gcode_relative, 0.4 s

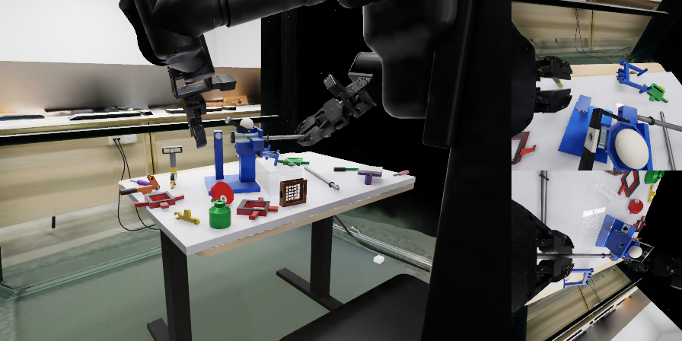R 389 -44 129, 63 49 -60, 77 -30 57, 12. L 540 250 131, 44 -27 -86, -88 8 -47, 23. Camera -407 690 313, 79 -55 -26, -57 -82 0

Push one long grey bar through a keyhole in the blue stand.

T1 G91 G1 X1.3 Y0.9 Z-4.2 A0.0 B0.0 C0.0 S0.0
T2 G91 G1 X0.0 Y0.0 Z0.0 A0.0 B0.0 C0.0 S24.3
